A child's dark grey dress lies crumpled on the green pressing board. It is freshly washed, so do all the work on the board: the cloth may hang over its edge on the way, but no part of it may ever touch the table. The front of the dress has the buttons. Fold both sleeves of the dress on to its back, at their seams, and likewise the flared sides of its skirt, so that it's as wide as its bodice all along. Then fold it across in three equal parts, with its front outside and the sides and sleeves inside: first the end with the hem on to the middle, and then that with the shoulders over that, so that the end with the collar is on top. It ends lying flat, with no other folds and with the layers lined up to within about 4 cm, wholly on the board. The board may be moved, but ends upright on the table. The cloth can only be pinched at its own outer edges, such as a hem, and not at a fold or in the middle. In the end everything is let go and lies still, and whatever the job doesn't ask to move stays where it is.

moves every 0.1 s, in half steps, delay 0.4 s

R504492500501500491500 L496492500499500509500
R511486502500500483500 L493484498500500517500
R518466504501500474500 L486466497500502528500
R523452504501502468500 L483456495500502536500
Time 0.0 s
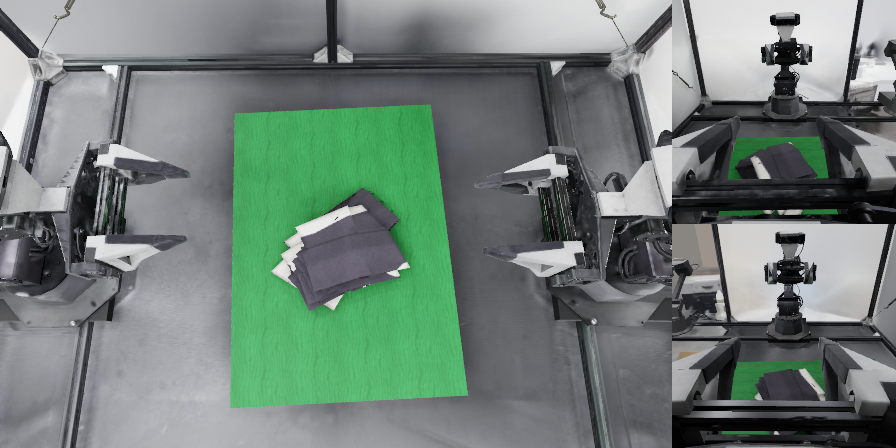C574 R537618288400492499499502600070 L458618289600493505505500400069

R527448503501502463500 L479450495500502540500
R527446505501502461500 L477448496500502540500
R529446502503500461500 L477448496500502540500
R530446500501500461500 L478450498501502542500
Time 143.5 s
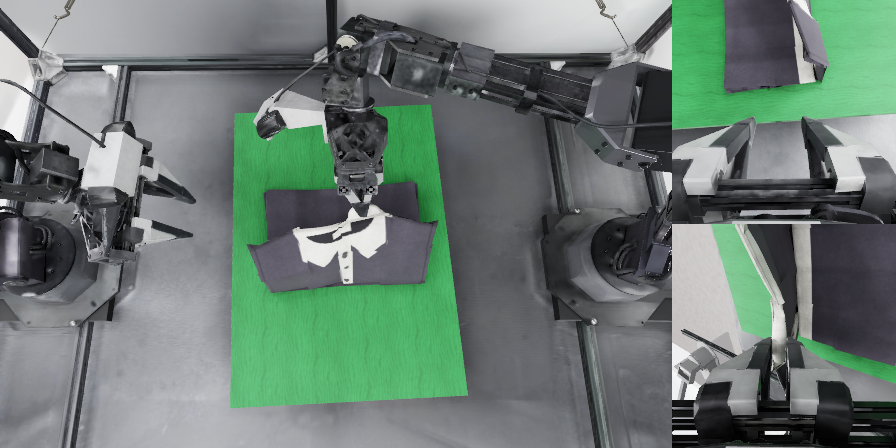C574 R509648300508582443507556582011 L450644293565576502501503400041

R496546536479492506490
R495544532479494506490
R497524520487496505490
R499520513489498504490
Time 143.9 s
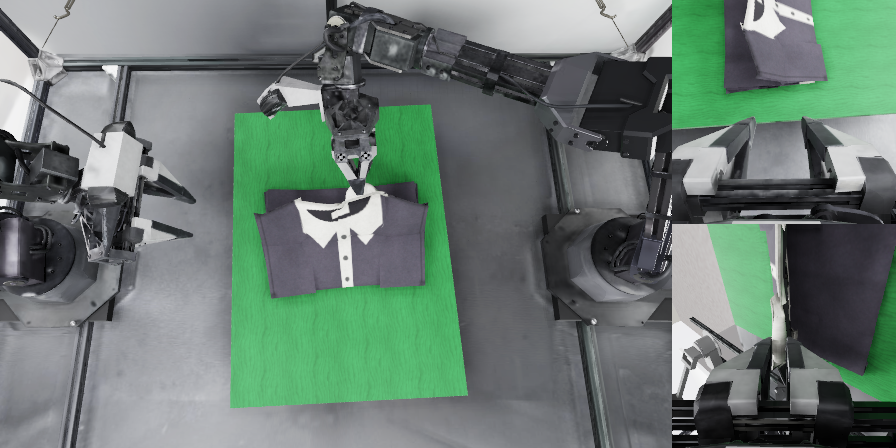C574 R508655310510575434504566575011 L450644293565576502501503400041

R498518507489496506490
R498520507488496507490
R498516507489498506490
R500510504491498503490
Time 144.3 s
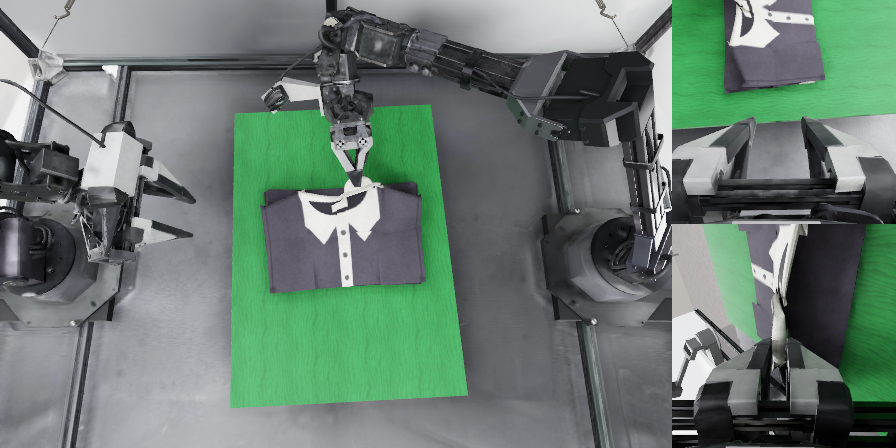C574 R508664315511568428501572569011 L450644293565576502501503400041

R497508503492498503490
R498506501493498505490
R498504501493498505490
R499504503491498505490
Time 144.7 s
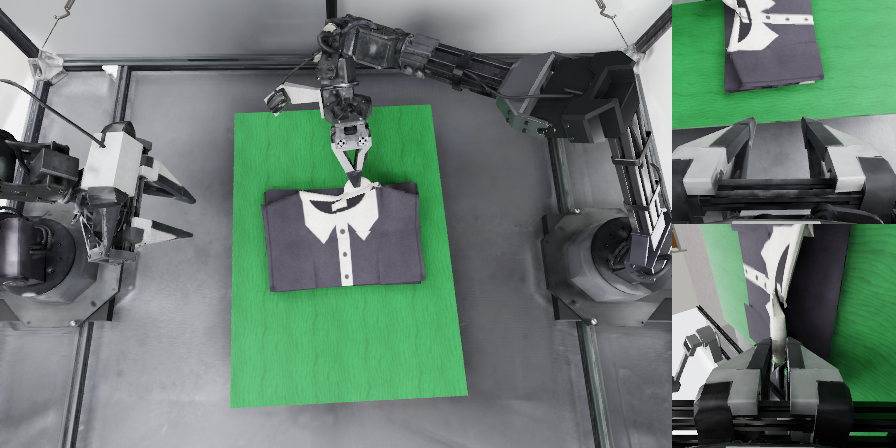C574 R508668317511565425499576565011 L450644293565576502501503400041

R499502503493498505490
R500496500495498504490
R499490498
R499488496
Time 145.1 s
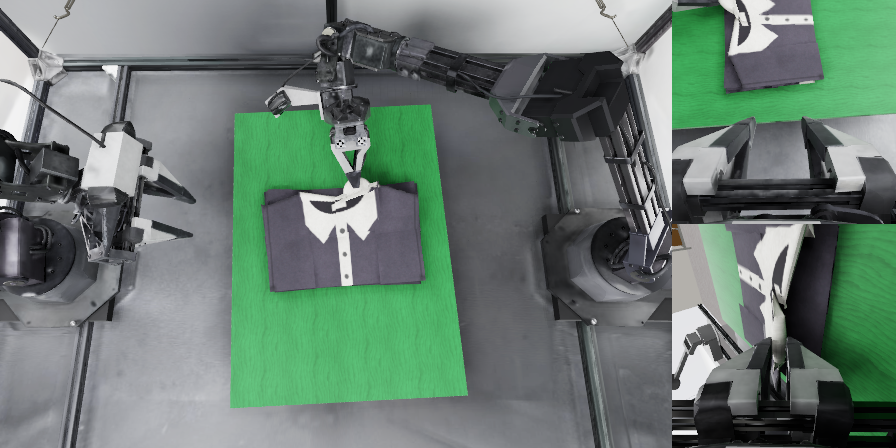C574 R507671317512563423499577563011 L450644293565576502501503400041

R499488496
R499490496
R500492500
R500496500
